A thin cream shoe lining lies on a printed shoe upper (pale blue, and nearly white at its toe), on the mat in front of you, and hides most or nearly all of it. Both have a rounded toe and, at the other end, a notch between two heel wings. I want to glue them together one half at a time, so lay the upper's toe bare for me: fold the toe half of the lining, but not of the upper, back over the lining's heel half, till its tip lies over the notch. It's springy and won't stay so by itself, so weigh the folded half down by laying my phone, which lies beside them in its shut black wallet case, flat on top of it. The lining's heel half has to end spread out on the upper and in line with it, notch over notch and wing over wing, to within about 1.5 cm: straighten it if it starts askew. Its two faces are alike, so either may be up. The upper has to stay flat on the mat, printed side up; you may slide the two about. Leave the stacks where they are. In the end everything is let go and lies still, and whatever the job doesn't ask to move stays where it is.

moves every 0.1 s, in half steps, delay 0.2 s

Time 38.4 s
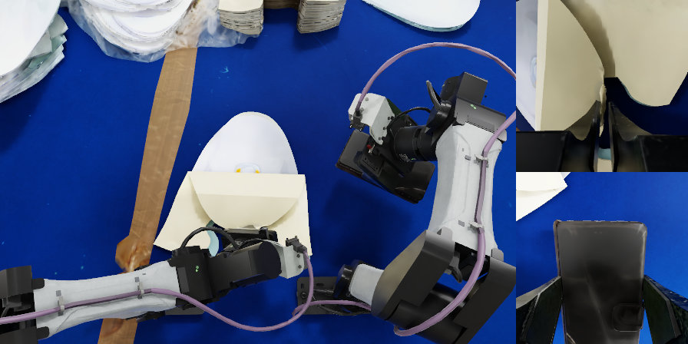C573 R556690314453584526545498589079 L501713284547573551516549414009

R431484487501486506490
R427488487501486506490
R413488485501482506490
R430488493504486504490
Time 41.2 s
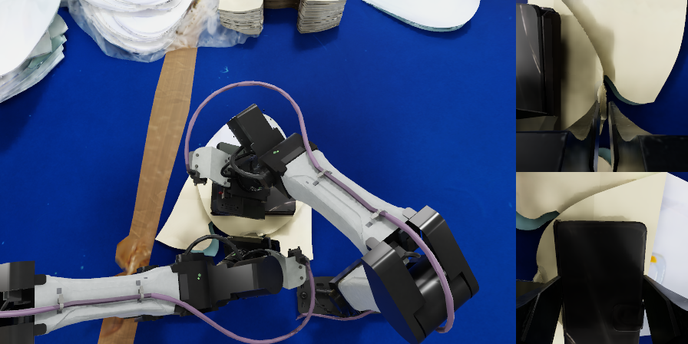C573 R494706301448586499503503600079 L502713280549572550514549414009

R484512520507500509490 L492504495502492502492
R484510520507500509490 L492504497502494502492
R482508520507500509490 L492504499502494504492
R482512520507500507490 L492504499502494504492
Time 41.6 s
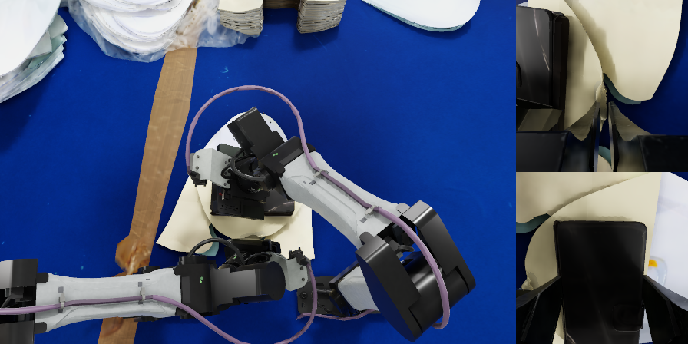C573 R494709302448585499503502600079 L503713279548572550516549414009

R482514518507500507490 L492504499502494504492
R484510520507500507490 L494504499502494504492
R484504518507500507490 L494504501502494504492
R484500518507500507490 L494502503502494504492
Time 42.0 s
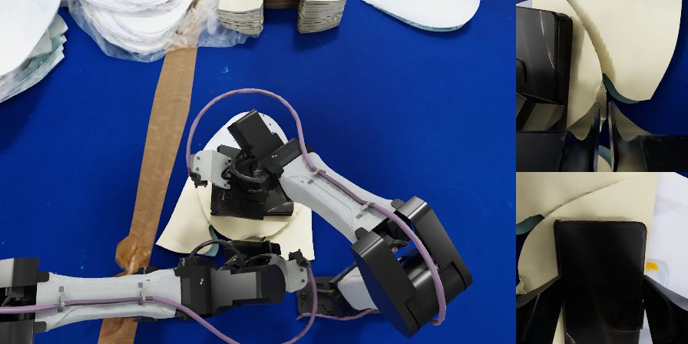C573 R494711302448585500503502600079 L503713279548572551516549415009

R484498518505500507490 L494502503
R484498518505500507490 L494502503
R484498517505500507490 L494502503
R486496517505500507490 L496502502
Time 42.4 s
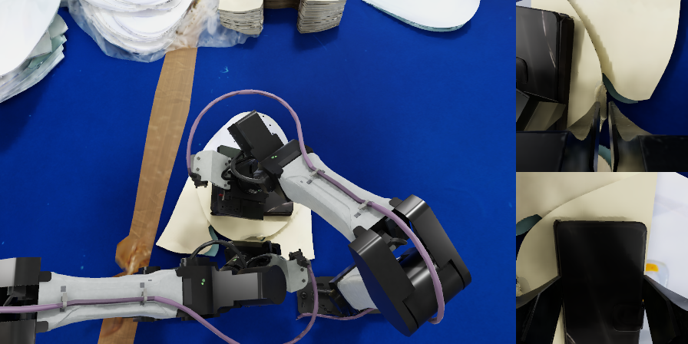C573 R494712302448585500503502600079 L502713278547572551517549415009

R489494513503500506490
R491496507
R494496503
R494496501
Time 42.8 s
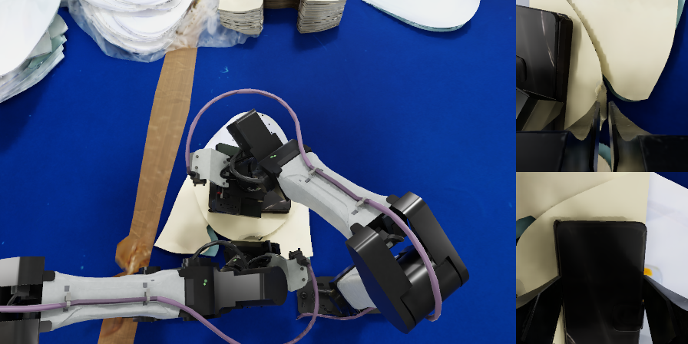C573 R493712304446584502503500600079 L502713279545572552518550415009

R496496500
R496496500
R496496500
R496496500
R496496500
R496496500
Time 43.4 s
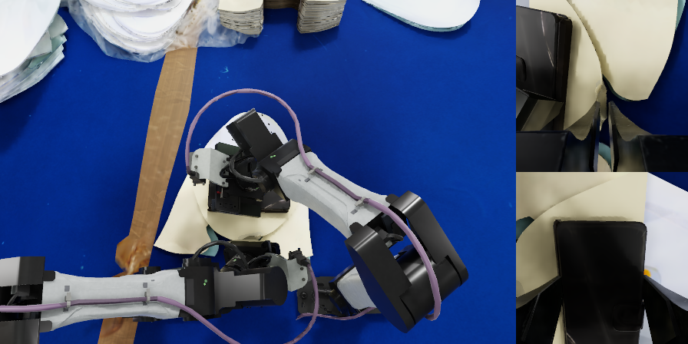C573 R492712304446584502503499600079 L502713279545572553518550415009

R498496502
R498496502
R498496502
hold
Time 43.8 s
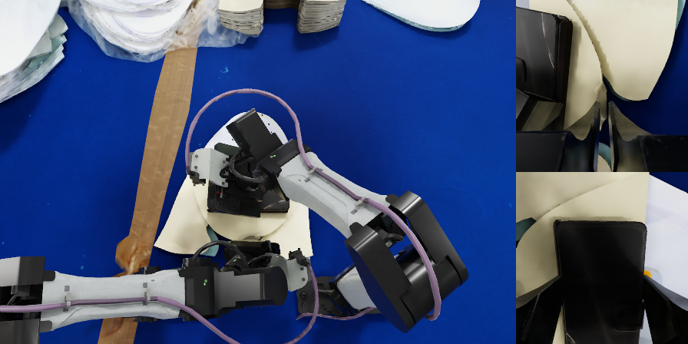C573 R492712304445584501502500600079 L502713279545572553518550415009

hold
hold
hold
hold
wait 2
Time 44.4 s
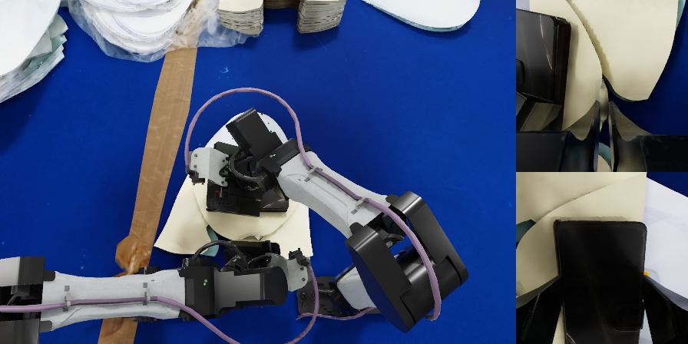C573 R492711304445583502502499600079 L502713279545572553518550415009

R502500500
R502498502
R502498502500500498514
R502498500500500498508
R504502496498500498508
R509508493
R511510489
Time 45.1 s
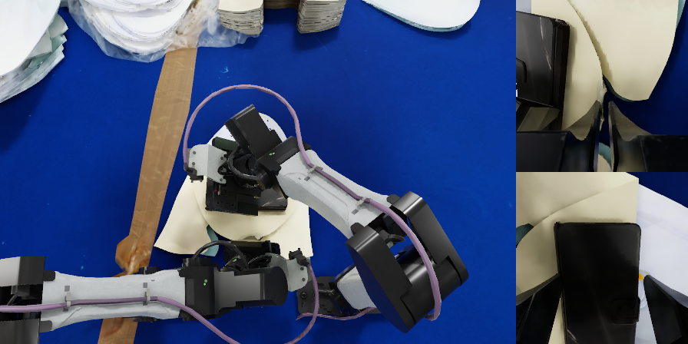C573 R491710306444583503502498600086 L502713279545572553518550415009

R511510489
R511500491 L500500500500502500514
R511492491 L500500500500502500509
R509480491 L500500500500500500511
R507468495
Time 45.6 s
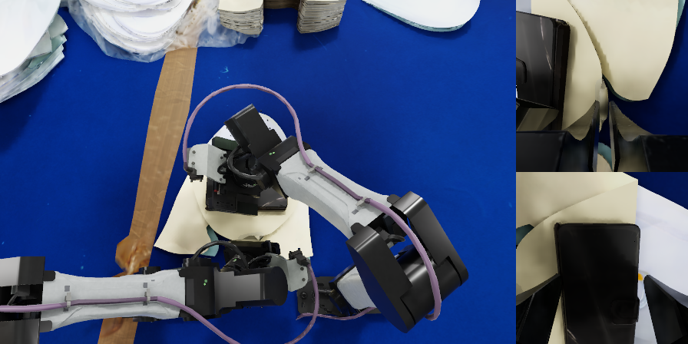C573 R491710305444583502502499600086 L502713279545572553518550415015

R504456496 L493472491500500498511
R506446497 L486444482500500498510
R519428494 L457424492500484500506
R533416491 L425424509500464504500
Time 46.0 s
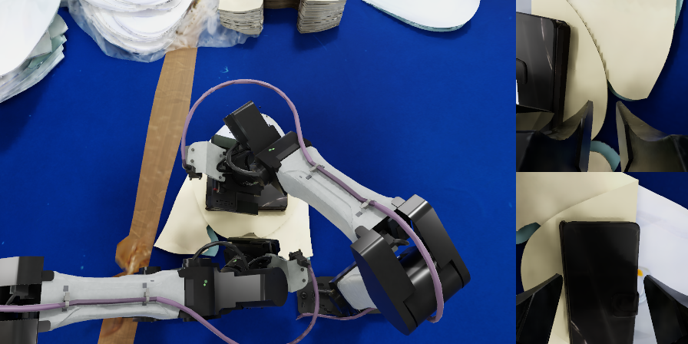C573 R491707305445583501502500600086 L502713278545572552517550415025

R556420487 L391450525501450512500
R572434481 L374468530500446516500
R569458477496496496500 L387482527502454516500
R571470473494494495500 L389480529503454514500
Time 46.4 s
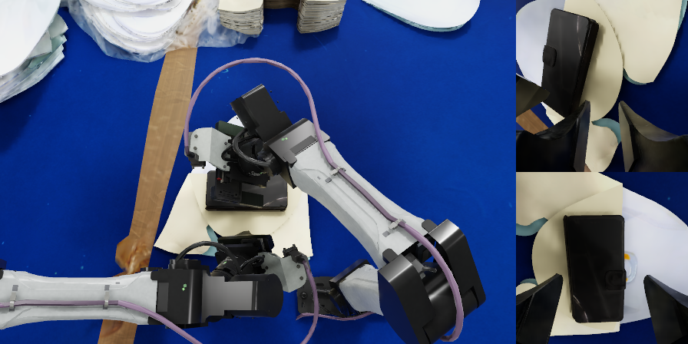C573 R494694307443582505505497600086 L498698277544570555529547417030

R573470473496492498500 L388478531503452512500
R566472479498494498500 L401478528503456508500
R569470477500492498500 L399478528503456508500
R571472475500490500500 L395478528503454510500
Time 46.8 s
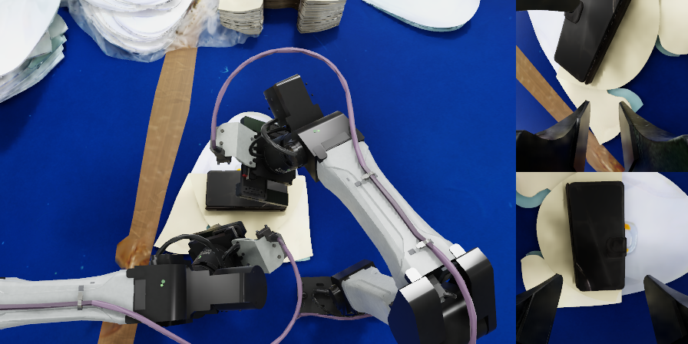C573 R504690306444583504506499600086 L487695280532572561542547422030

R565478476498492500500 L403482524503460510500
R567480475498490500500 L401480522503460510500
R561480472498488500500 L406482519503464510500
R561482472498490500500 L410482517503466510500
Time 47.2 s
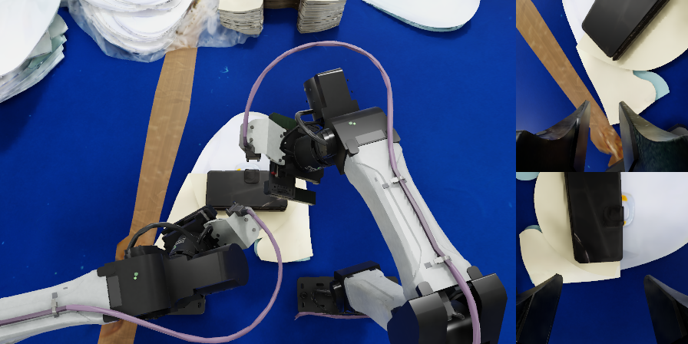C573 R516686306445583505507498600086 L474691284517572567560547435030

R539484472498490500500 L435490508501482512500
R531488471498490502500 L447494505499488510500
R527488473498490502500 L454496501497490510500
R530488477498492502500 L456496502495488508500
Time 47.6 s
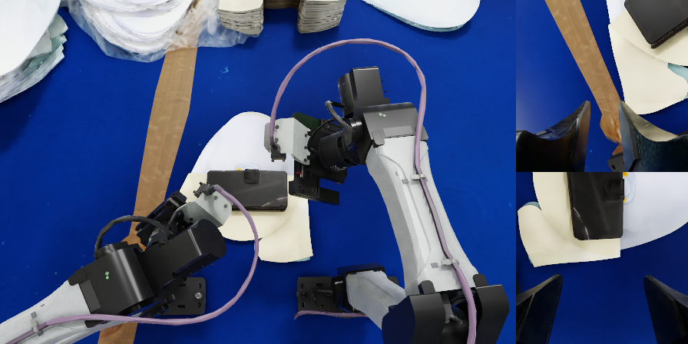C573 R525684306445583505506498600086 L463688287504570571571548448030

R524488478498492502500 L464494500495492506500
R520490478496494502500 L472496501498496504500
R517492476496494502500 L478496500498498502500
R516494478494494501500 L484496502500498500500
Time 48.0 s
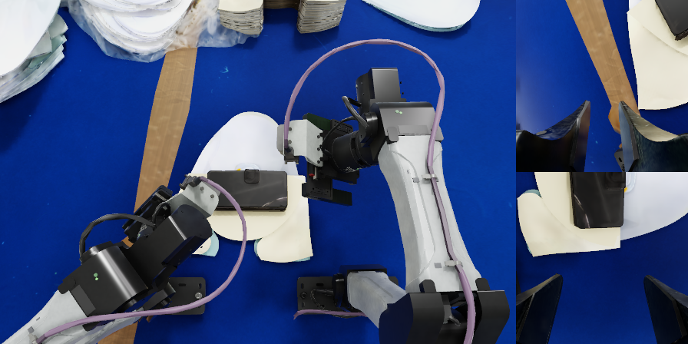C573 R530683305445583505505497600086 L457687288496571570573550454030

R514494477494496501500 L485494505500496500500
R514494479494496501500 L487494505
R508498479494496501500 L492494503
R504498478492496501500 L498494504
